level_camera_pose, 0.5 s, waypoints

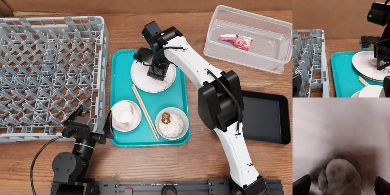R 32 763 386, -6 99 11, 34 -9 94, 66. L -171 614 173, 20 8 98, 98 -4 -20, 88. Camera 788, -2 94 33, 100 2 0
R508691347494599511534491594066 L457653293520508598598496480088

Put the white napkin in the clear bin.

R508691347493599512534491594055
